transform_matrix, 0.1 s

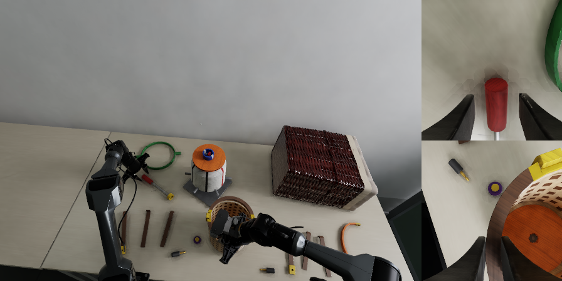R 143 -13 174, 15 42 -89, 92 -38 -2, 13. L 451 369 35, 6 -28 -96, 83 -53 20, 39. Camera -111 36 962, 66 2 -75, 6 -100 3
right matrix: 0.351 0.924 0.153 0.143 0.821 -0.382 0.424 -0.013 0.450 -0.023 -0.893 0.174; gripper: 0.013
left matrix: 0.561 0.825 0.061 0.451 0.804 -0.526 -0.277 0.369 -0.196 0.205 -0.959 0.035; gripper: 0.039

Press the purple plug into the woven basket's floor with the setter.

right matrix: 0.348 0.926 0.149 0.142 0.827 -0.378 0.417 -0.014 0.442 -0.022 -0.897 0.161; gripper: 0.000
left matrix: 0.561 0.826 0.063 0.452 0.805 -0.526 -0.276 0.369 -0.195 0.205 -0.959 0.035; gripper: 0.040
